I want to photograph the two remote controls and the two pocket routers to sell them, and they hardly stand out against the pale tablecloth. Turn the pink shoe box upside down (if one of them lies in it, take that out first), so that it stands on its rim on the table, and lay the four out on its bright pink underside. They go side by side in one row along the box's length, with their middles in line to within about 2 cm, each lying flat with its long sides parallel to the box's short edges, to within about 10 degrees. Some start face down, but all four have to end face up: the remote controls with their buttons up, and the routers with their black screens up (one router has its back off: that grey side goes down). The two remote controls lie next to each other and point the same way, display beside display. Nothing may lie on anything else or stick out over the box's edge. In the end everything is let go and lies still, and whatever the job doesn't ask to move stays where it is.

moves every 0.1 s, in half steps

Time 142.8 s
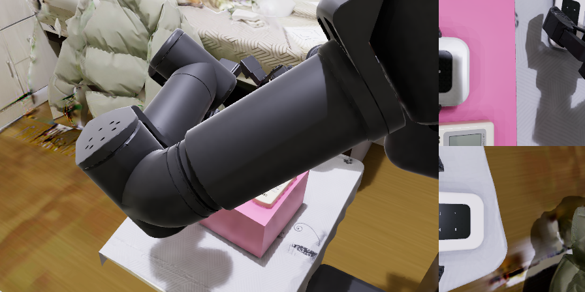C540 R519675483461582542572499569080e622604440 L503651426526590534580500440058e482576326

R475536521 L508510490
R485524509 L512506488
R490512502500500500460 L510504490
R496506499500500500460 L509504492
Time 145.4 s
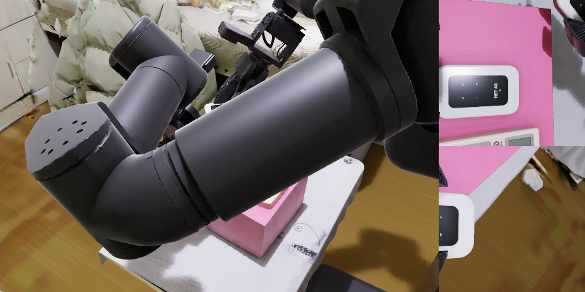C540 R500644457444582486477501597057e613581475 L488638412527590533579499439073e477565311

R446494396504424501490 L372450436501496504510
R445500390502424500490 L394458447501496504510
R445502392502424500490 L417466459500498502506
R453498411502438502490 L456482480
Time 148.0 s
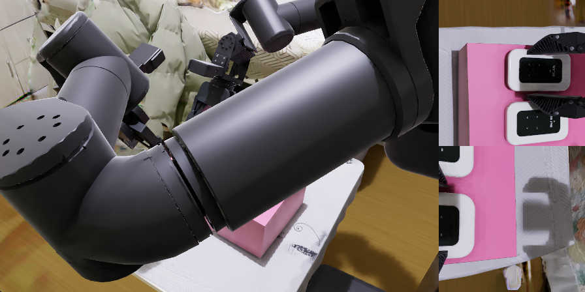C540 R488652427465582454420499560057e590576477 L468631401525591533580500440084e476557301

R507504497
R504506499
R502506500
R502504500
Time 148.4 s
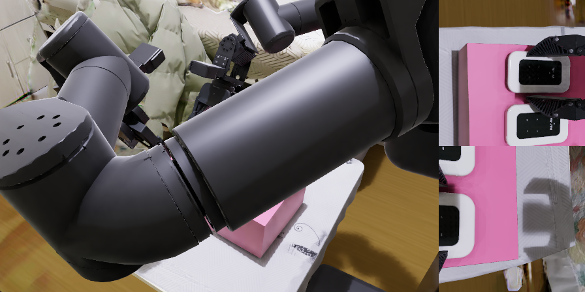C540 R488652427465582454420500560057e590576477 L468631401525591533580500440084e476557301

hold
hold
R502502500500500500514
R502502500500500500508
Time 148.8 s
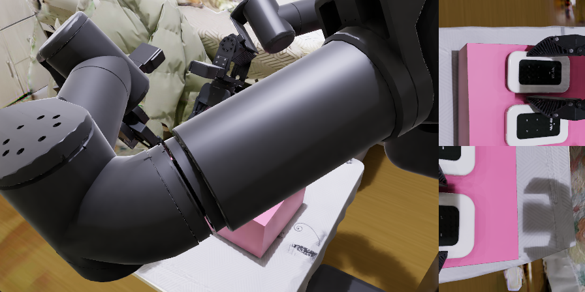C540 R488652427465582454420499560060e590576477 L468631401525591533580500440084e476557301

R502500500500500500506
hold
R502484502
R500470502
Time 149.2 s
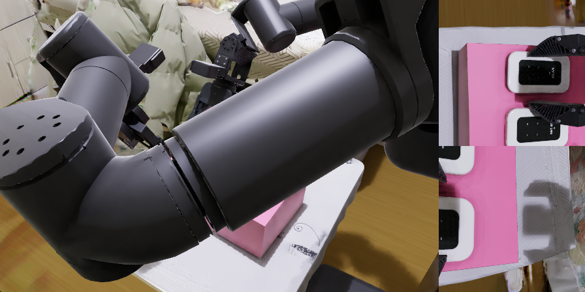C540 R489651426466582454420500560064e591575478 L468631401525591533580500440084e476557301

R525444501500500500508
R553428500500500500508
R584422503500500502521
R606422500500500502517
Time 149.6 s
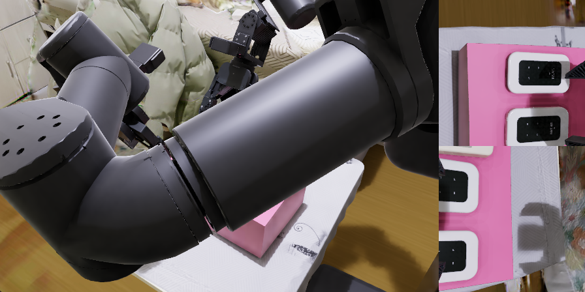C540 R499639426466582454420500560074e599570482 L468631401525591533580500440084e476557301

R616426501500500502526
R616426499502500502519
R596440500502500500520
R574452502502500500513
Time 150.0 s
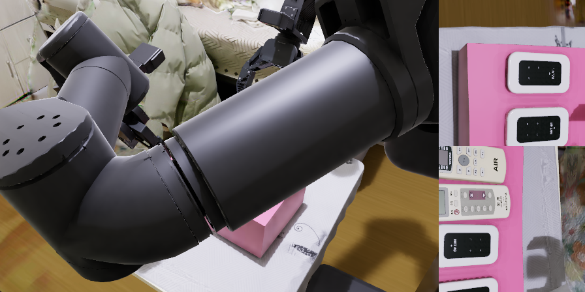C540 R524624425466582454420501560103e619558487 L468631401525591533580500440084e476557301

R536476506502500502507
R509492504
hold
hold
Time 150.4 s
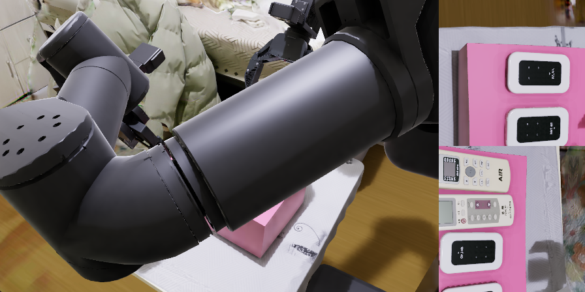C540 R527622425466582454420500560109e623554488 L468631401525591533580500440084e476557301

hold
hold
hold
hold
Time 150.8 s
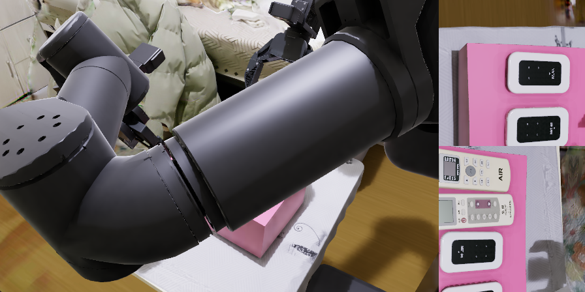C540 R527622425465582454420499560109e623554488 L468631401525591533580500440084e476557301

hold
hold
hold
hold
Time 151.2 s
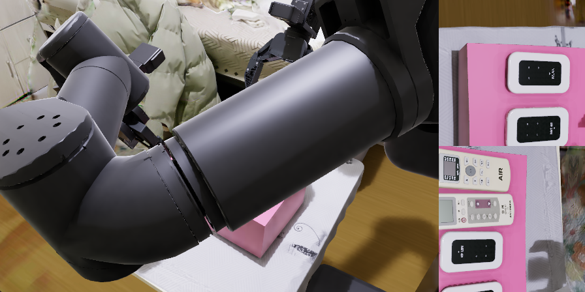C540 R527622425465582454420499560109e623554488 L468631401525591533580500440084e476557301

hold
hold
hold
hold
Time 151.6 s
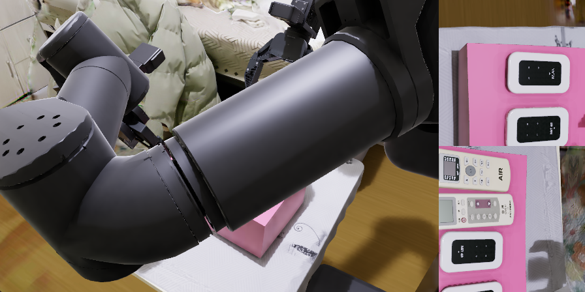C540 R527622425465582454420499560109e623554488 L468631401525591533580500440084e476557301

done
